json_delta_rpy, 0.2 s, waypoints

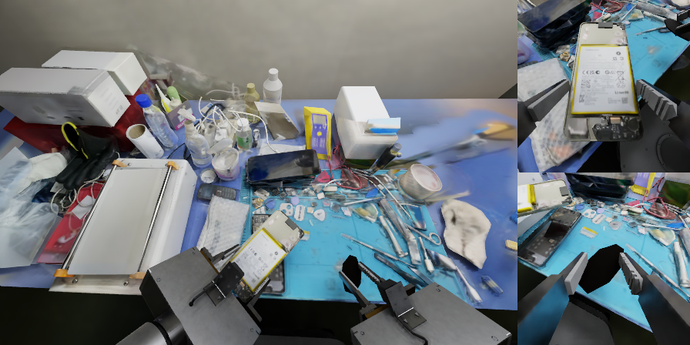R 450 -67 78, 67 30 -68, 40 -92 -2, 35. L 457 125 90, 50 -47 -72, -69 -73 0, 74. Camera 434 93 466, 50 4 -86, 3 -100 -3

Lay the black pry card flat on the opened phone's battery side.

{"right": {"position": {"x": -1.8, "y": 1.9, "z": -0.2}, "rotation": {"roll": 0.1, "pitch": 0.0, "yaw": 0.1}, "grip": 0.41}, "left": {"position": {"x": -0.8, "y": -12.2, "z": -5.4}, "rotation": {"roll": 0.0, "pitch": 0.0, "yaw": -4.6}, "grip": 0.81}}
